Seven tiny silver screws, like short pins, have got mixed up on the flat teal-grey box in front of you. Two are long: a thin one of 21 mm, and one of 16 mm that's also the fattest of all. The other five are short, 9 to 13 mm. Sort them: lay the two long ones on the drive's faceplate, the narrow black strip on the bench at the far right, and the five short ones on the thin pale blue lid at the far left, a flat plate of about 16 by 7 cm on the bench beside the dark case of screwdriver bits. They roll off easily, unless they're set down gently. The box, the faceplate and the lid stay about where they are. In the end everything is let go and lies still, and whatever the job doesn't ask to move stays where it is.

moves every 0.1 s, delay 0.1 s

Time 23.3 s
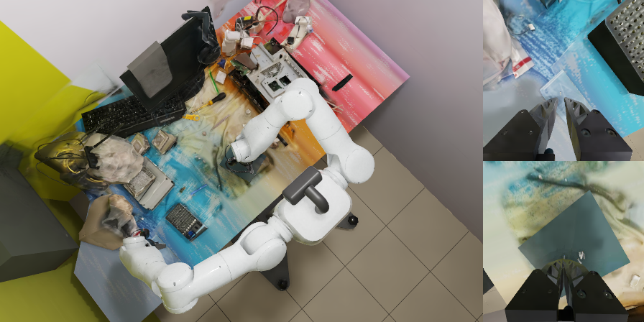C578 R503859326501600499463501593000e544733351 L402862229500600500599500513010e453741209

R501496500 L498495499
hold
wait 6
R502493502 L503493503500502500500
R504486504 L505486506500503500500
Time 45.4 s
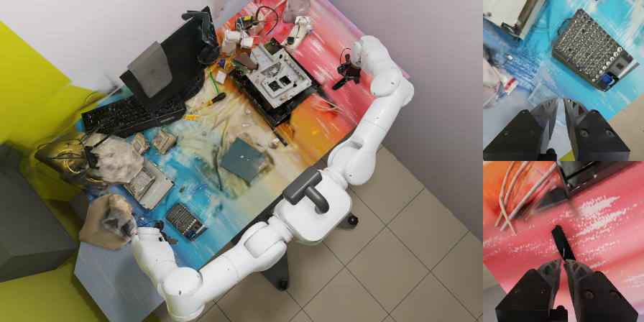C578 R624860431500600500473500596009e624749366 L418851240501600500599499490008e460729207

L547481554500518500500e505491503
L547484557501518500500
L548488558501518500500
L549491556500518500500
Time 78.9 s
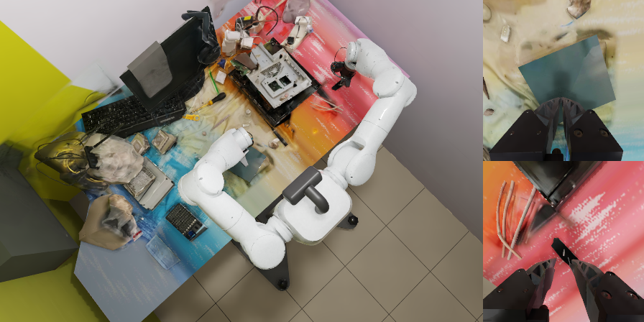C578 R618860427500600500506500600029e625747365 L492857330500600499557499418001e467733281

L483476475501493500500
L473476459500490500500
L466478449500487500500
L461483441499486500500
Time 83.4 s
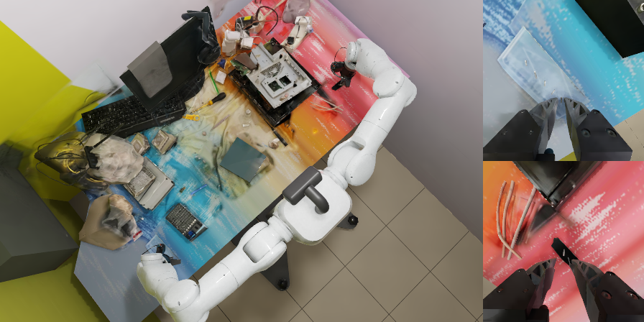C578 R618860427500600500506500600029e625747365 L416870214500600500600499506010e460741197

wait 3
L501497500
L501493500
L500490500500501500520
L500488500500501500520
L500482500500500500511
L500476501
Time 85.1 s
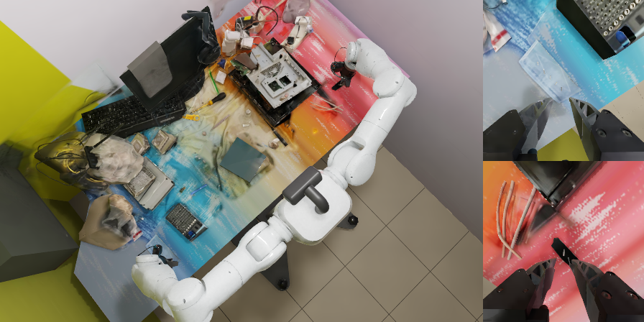C578 R618860427500600500506500600029e625746365 L416857214501600500600499506029e464729200

hold
hold
hold
hold
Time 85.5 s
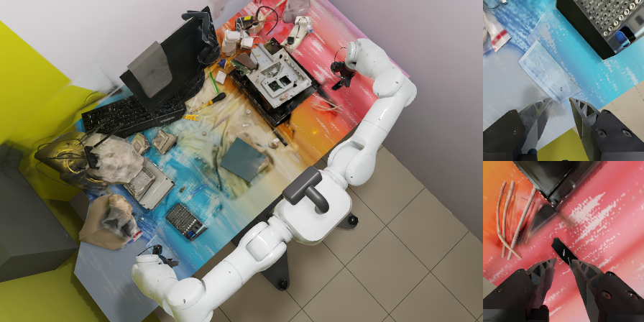C578 R618860427500600500506500600029e625746365 L416857214501600500600499506029e464729200

hold
hold
hold
hold
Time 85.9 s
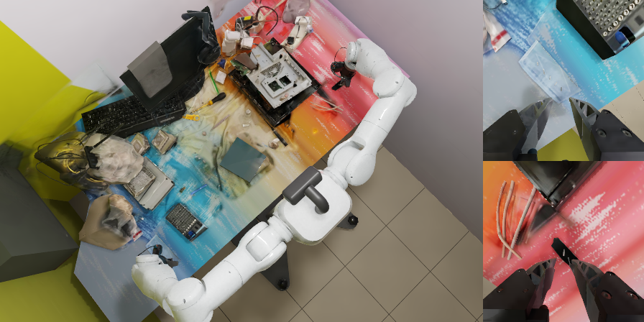C578 R618860427500600500506500600029e625746365 L416857214501600500600499506029e464729200

hold
hold
hold
hold
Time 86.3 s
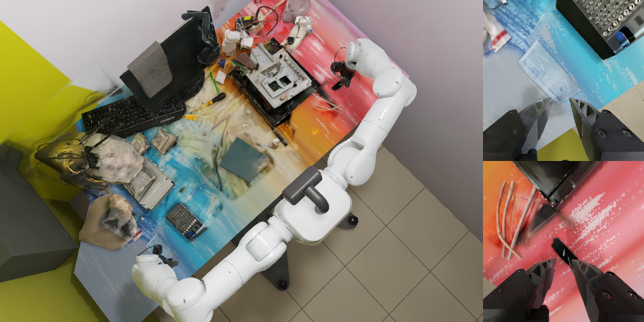C578 R618860427500600500506500600029e625746365 L416857214501600500600499506029e464729200

done
